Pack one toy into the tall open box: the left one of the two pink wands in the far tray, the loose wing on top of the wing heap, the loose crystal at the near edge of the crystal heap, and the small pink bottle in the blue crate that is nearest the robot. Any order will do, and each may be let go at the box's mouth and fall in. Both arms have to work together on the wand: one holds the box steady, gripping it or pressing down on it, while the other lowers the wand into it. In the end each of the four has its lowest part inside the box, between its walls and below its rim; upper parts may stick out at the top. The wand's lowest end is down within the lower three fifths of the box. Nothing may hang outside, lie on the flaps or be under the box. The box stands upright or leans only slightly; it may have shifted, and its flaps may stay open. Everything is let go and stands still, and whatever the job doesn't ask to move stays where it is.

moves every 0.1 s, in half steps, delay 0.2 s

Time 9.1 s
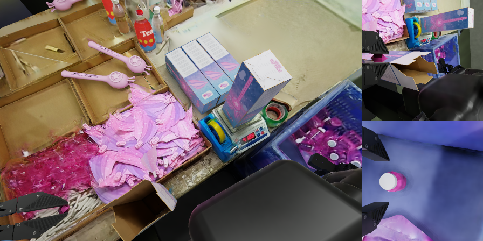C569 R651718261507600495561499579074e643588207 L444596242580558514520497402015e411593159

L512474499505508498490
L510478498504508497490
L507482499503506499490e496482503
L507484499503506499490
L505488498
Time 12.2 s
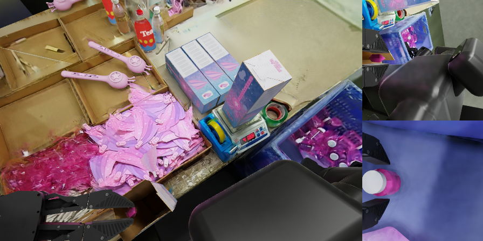C569 R653735259507600494561500580062e645598213 L477589241591541503503501400029e410590161

R497502505500500500460 L502502501500500500509
R496496503499500502460
R496496505501500503460
R498496504502500501460
R498498504
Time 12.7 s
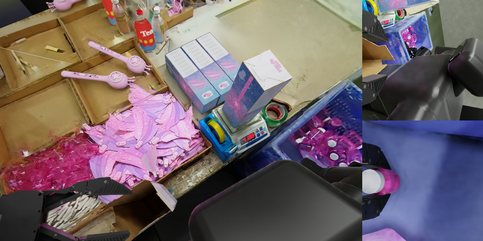C569 R653736259507600494561501580042e645599213 L478589241591541503503501400059e410590160

R498498504
R498498504
R498498504 L470502492501498498500
L441502485499496497500
L433500487500492496500
L433502487502492496500
L429502486502492496500
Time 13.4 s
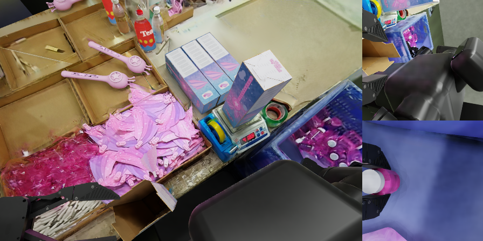C569 R653736259507600495561500579042e645599213 L471590239592540504504500400059e412592158

L433502487502492496500
L441520489502488496540
L444538486501484494540
L452540485500486491539
R498476504 L471552491502486492521
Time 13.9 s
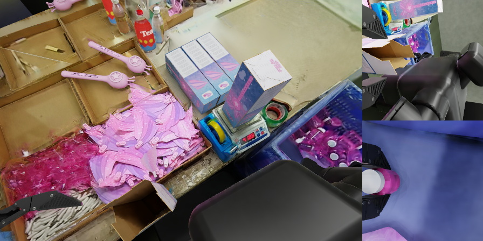C569 R653736259507600495561500579042e645598213 L453594235592537513513502401086e417598152

R497452507 L486564493502484492510
R497446505 L492564494500484491500e536508462
R495444506499498502490 L501566494500484491500e538502463
R491438509 L503572493500482491500
R493440510501498503490e493462481 L508566493500484491500
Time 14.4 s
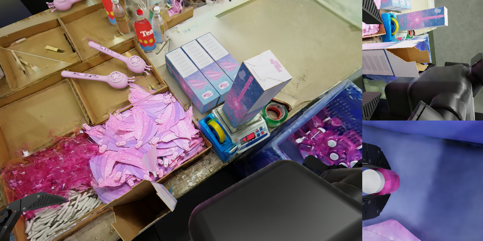C569 R652727261506600495560500580042e645593211 L449607233592531525525503403108e426604144

R487440514503496508490e491460478 L518558491502482492500
R482436518504494511490 L523554489503478490500
R483436521504494511490 L526550488502480487500e554498462
R481438522504492511490 L530542488501480489500e552488465
R478438523505490513490 L534540485501480489500
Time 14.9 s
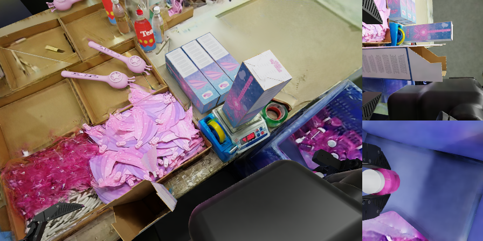C569 R648711265500600497557503582042e644582207 L452623231588524541542503409108e439608135

R475436524504490515490 L534534485503480490500
R478436523505492513490 L521520493501488494500
R476436526505492513490 L508506497
R475436524505492513490e496456503 Le490484497
R476436526505490513490e497456505 Le487482498
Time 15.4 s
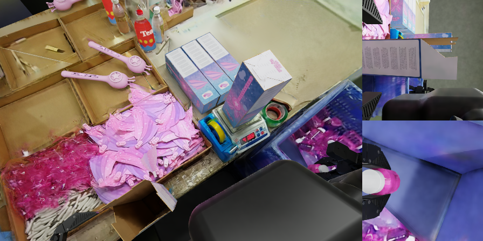C569 R641695271487599500550506586042e641573204 L459631229582517554555500416108e451608128

R478436523505490513490
R480442524505492513490
R489462514503494508490
R491470514502496505490e501476512
R490470511501496507490e503472512
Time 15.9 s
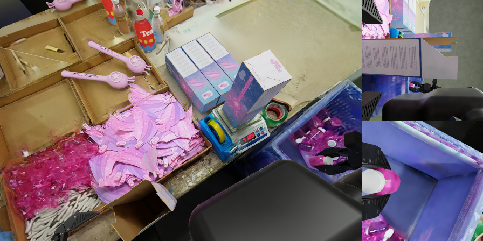C569 R634680277474597503542508590042e640565204 L459631229582517554555500416108e450606128

R493472510502494505490 Le487482498
R494478508502496505490 Le487482498
R494482508
R497484505500500504490e503480512
R495488502e502476514
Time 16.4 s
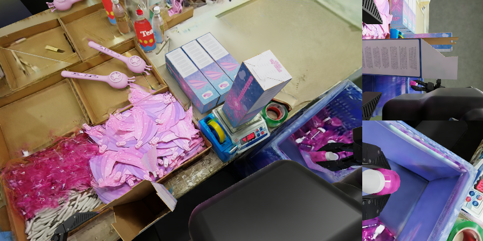C569 R631673280469595504538509592042e640561205 L459631229582517554555500416108e449604128

R499492502499498502490
R496490503
R496490505501498503490
R496490505 Le491486500
R498494504e502482514 Le491486500
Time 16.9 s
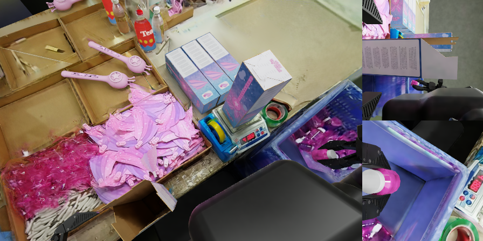C569 R630670281467594504537509593042e640558207 L459631229582517554555500416108e449604128

Re502482514
hold
hold
hold
hold
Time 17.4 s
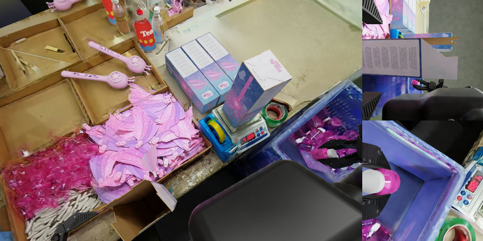C569 R630669281466594504536509593042e640555208 L459631229582517554555500416108e448602128

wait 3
R480480504502492510490 L523504516500498500500
R463460509502484519490 L549510532
R467460513503486517490 L555510529499500497500
R463462513505486518490 L549506524
R450460511506482521490 L548506525
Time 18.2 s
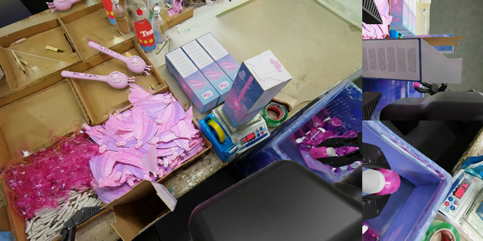C569 R625664282458591502529512595042e640556209 L464633233581518556556500417108e448602128

R460470509504486515490e507498512 L537504520
R456474508506488516490e506500510 L533504518e503516504
R444470502506486521490 L538506523e502518505
R449476500504488520490 L534502521
R445478500504490520490 L518500509502500501460
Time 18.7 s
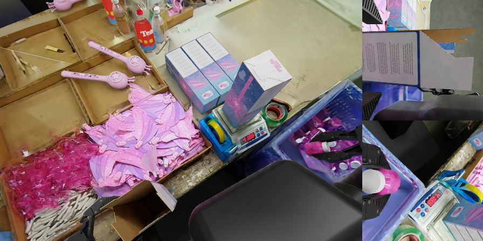C569 R611655284442581499513511599042e642557211 L474635240581517556557499418108e447604129

R436476500505488522490 L506500501502500501460
R441478498504488520490 L503498499500500500460
R440478495504490520490 L503500499500500500460
R432472494504490524490 L503500499500500500460
R436474494502490523490 L503500499500502500460
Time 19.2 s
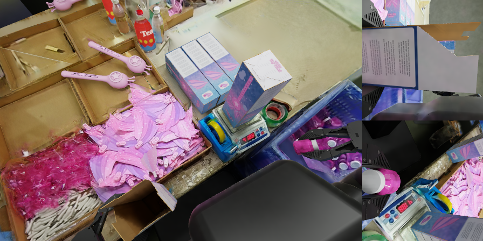C569 R599650284430571496503509600042e644561211 L476635241581517556557500418086e447606129

R437474492503490521490 L502500501500502500460
R434470490502490523490
R435472491500490522490
R436472489499490524490
R431468487499490526490
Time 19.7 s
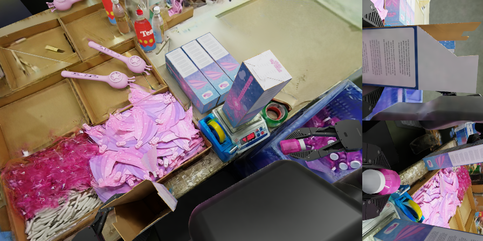C569 R582642283417555490493506600042e646567213 L477635241581517555556500417086e447606129

R435470487499492524490
R436468485499492524490e505534503 L506494505
R432466485498492523490e506538505 L513490511500504500490
R434466486498492523490 L516486512
R434466484498494523490 L522490519502506501490
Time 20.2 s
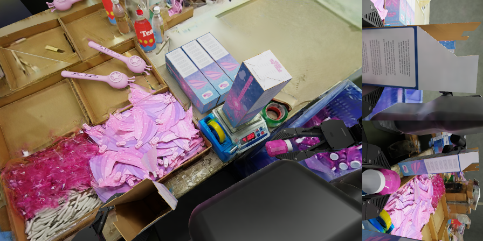C569 R568635280409538484485505599041e648573216 L477635241582517555556500417086e446606130

R434466484497494525490 L528494525500510500490
R434464484497492525490 L530496526500512500490
R434464484497492525490 L525498521503508499490
R435464482497492525490 L521502517503506499490
R441466485498494523490 L517504515
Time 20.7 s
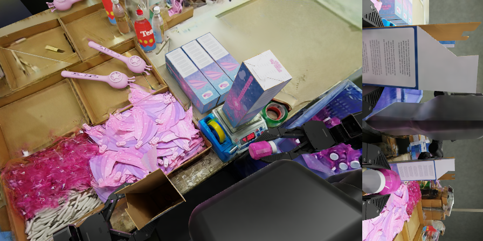C569 R552627276404518478479504598041e651581221 L483633247585518549550500413086e438607135

R463478489499496515490e501536512 L509502509500504500490
R469482490498496513490e499532511 L505502504
R469482491499496511490 L501502503
R469482491499496511490 L499504502
R473486491499496511490
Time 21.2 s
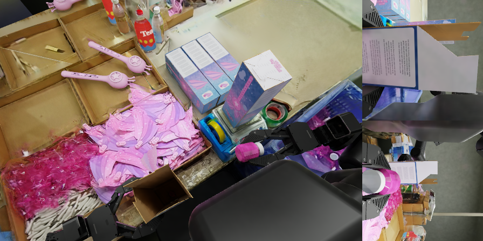C569 R541621274403503474475502597041e652590226 L486634249587517546547500412086e433608139

R479488492498496508490 L499502502
R485490495499498506490
R487492496 L501502503
R487492496500498504490
R487492494
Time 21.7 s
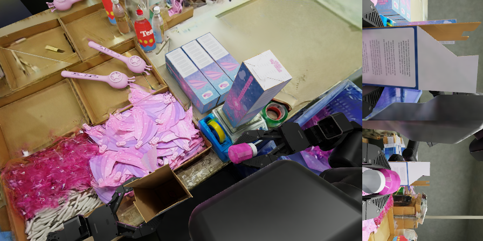C569 R535618273404496472472501596042e652595230 L486635249587517546547500412086e433609139

R488494497500498504490
R489492495
R493494497
R496496498
hold
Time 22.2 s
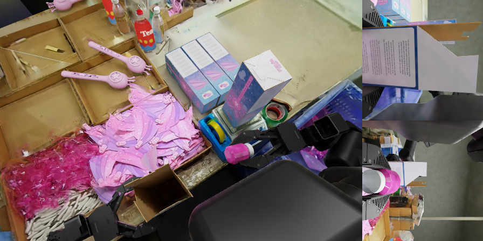C569 R533617272404494471471500596042e652597232 L486635249587517546547500412086e433609139

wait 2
R480476490497498507490
R462454482494496513490
R454444476496494513490
R455442478497492512490
R455442478496492513490
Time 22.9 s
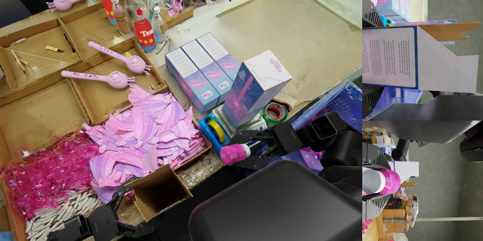C569 R528611270405488470470501595042e652599235 L486635249587517546547500412086e433609139

R456444476498492514490
R456442476496492513490
R454442476497494512490
R455444474498494513490
R454448471498492513490
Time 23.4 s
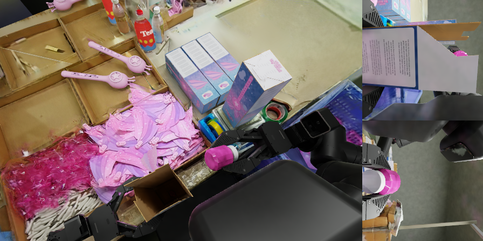C569 R516598266409477466465501594042e651606247 L486635249587517546547500412086e433609139

R450452469498492508490e473536593
R449454468498490508490e465540592
R445466462503490504490
R441474461504492500490
R442472459504492500490
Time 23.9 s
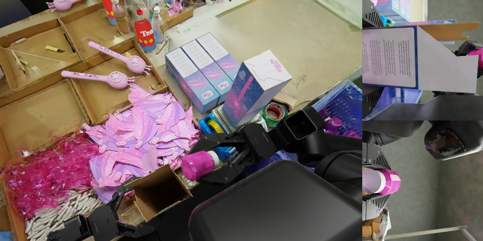C569 R503587260412470463460502592042e644616265 L486635249587517546547500412086e433609139

R441478461504494500490
R441484461505494498490
R441486461506494496490
R466486475504496500531
R493486488501498503531
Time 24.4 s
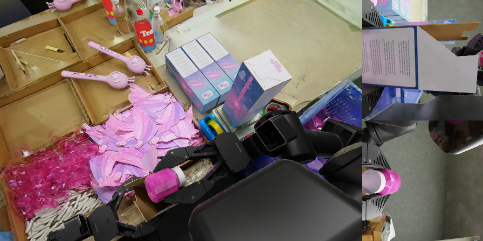C569 R487585251413476458456501590042e627633277 L486635249587517546547500412086e433609139

R499496497499500502529
R501498498500500500514
Re499496506
hold
hold
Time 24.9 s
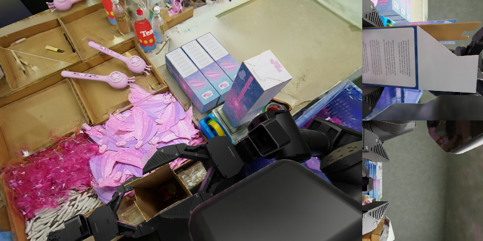C569 R484583249413476457455500589071e620637279 L486635249587517546547500412087e433609139

hold
R512500508
R522502515499500502500
R527504518498502504500
R527508522
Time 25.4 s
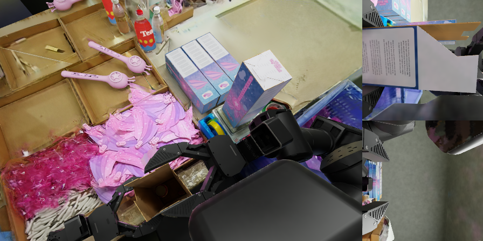C569 R486583249414475456455500589071e622635280 L486635249587517546547500412086e433609139

R527510522e549454499 L500500500500500500522
R527508522498502499500e546450502 L500500500500500500522
R525508521 L500500500500500500520
R525510521499502502500 L500502500500500500510
R522508519 L474502485
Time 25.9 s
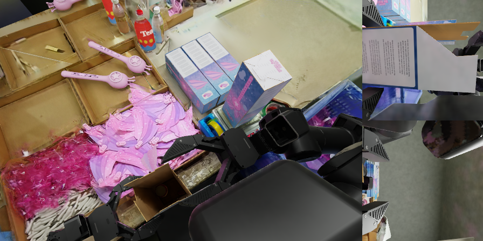C569 R494582254414472457456500590071e634625278 L486635249587517546547500412101e433609139

R518510518e530456503 L447502472
R517508515e526454506 L433504472
R518512513498502499500 L433504474501500503478
R517510515 L430504475500504504478
R517512515 L431504478502504505481
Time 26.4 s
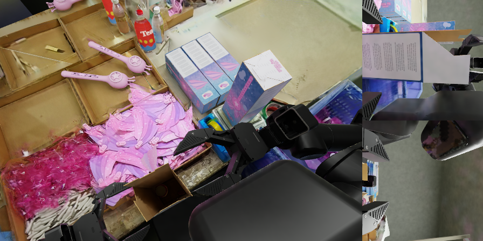C569 R500583258414470459457499590071e642615277 L475634243588517545545501411105e434608138

R519518516 L444504497506514512491
R521524517 L457504515507524517500
R517530515500502496500e516460503 L469502527510530520500
R514532513e513464504 L476504531508530520500
R509536509501500494500 L481502531508530520500e427470582
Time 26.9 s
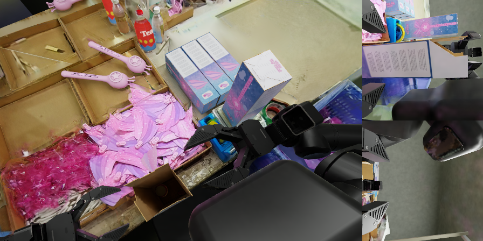C569 R504586261414470459457500590071e646609275 L463635242591523533532508406085e426606145

R507538508 L482504529508530520500e430448589
R505536504502500496500 L481504531508530520500
R502536505502502496500 L479506530508528520500
R501536503503502495500 L476510526506528521500
R501536503 L477514524504530520500
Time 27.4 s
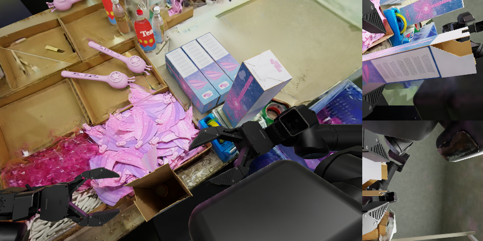C569 R506595262413474459457500590071e647605275 L459635250592537510502521402085e407592169

R501536503500500496500 L481512526507530519500
R498534504501500494500 L482508529508530520500
R499534502 L481506531508530520500
R499536502503500495500 L483504532508530520500
R500536504 L483506532509528518500
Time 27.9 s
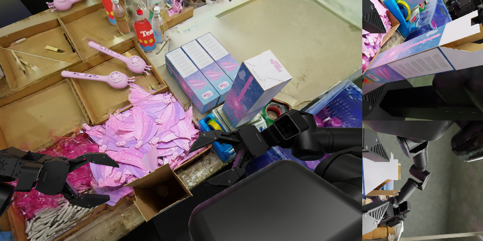C569 R507604262412479458457500590071e647607273 L453636257582555487468525409085e403572200

R499536502503500495500 L483506532509528518500
R498536504 L487510531508530520500
R499536502503500495500 L492512530509530518500
R501536503 L499516529509530518500
R501536503501500494500 L505522527508530520500
